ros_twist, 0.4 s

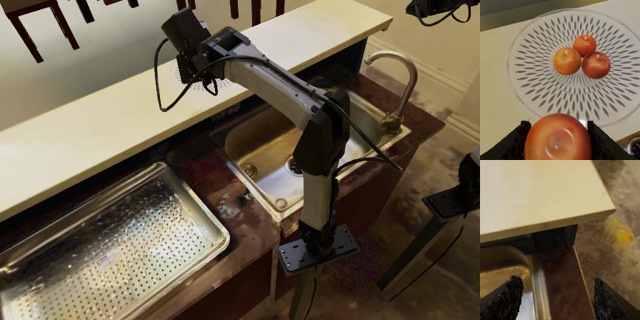R 446 -261 366, 81 3 -59, 4 -100 0, 51. L 413 400 357, 81 -7 -58, -9 -100 -1, 39. Camera -278 487 814, 62 -15 -77, -31 -95 -6

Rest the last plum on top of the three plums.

right_twist: {linear: {x: 0.000, y: 0.000, z: 0.000}, angular: {x: 0.00, y: 0.00, z: 0.00}}
right_gripper: {position: 0.051}
left_twist: {linear: {x: 0.082, y: -0.035, z: -0.038}, angular: {x: 0.01, y: 0.00, z: -0.12}}
left_gripper: {position: 0.037}
